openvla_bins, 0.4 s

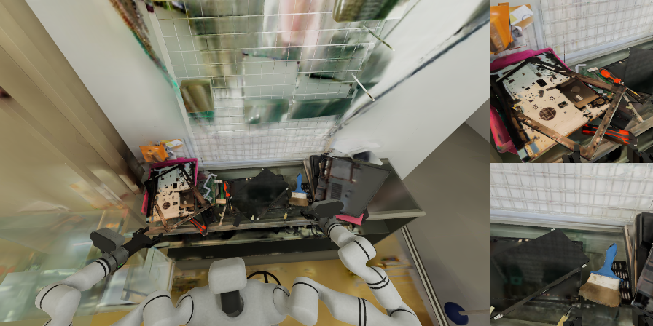R 286 204 878, -10 -13 99, 98 -19 7, 62. L -373 285 811, 29 -16 94, 92 31 -23, 62. Camera 1022, -3 -63 -78

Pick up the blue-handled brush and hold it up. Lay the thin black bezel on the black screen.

133 106 164 115 146 136 188 131 124 141 119 142 152 157
